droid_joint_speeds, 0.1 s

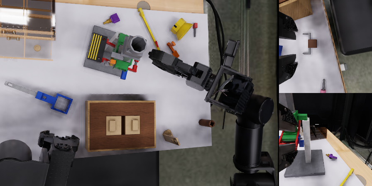R joints -3 -27 1 -118 -135 46 -54, 420 -58 196, 45 76 -46, -13 -46 -88, 27. L joints -9 72 -39 -148 -49 -37 -84, 193 193 73, 14 -3 -99, 23 97 0, 32. Camera 292 202 876, 4 -30 -95, -1 -95 30

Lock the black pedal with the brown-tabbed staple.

[0.00, 0.00, 0.00, 0.00, 0.00, 0.00, 0.00, 0.68, 0.05, 0.03, -0.02, -0.03, -0.04, 0.03, 0.01, 0.60]
